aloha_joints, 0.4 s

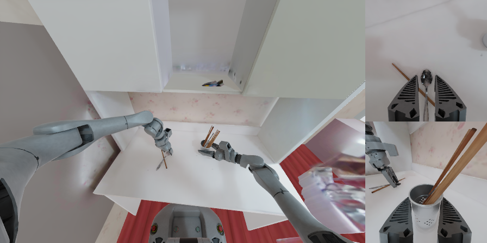R joints -60 -26 -3 -86 10 -1 45, 546 -132 56, 63 68 -37, 73 -68 0, 100. L joints -12 44 84 -90 -108 56 38, 524 142 20, 20 -10 -97, -44 -90 0, 56. Base. Camera 54 23 699, 78 1 -62, 0 -100 -1
[-0.209, 0.776, 1.467, -1.572, -1.888, 0.982, 0.670, 0.47, -1.041, -0.445, -0.047, -1.499, 0.169, -0.011, 0.777, 0.83, 0.000, 0.000, 0.000]

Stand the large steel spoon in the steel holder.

[-0.209, 0.772, 1.470, -1.564, -1.886, 0.982, 0.664, 0.48, -1.041, -0.445, -0.047, -1.499, 0.169, -0.011, 0.777, 0.80, 0.000, 0.000, 0.000]
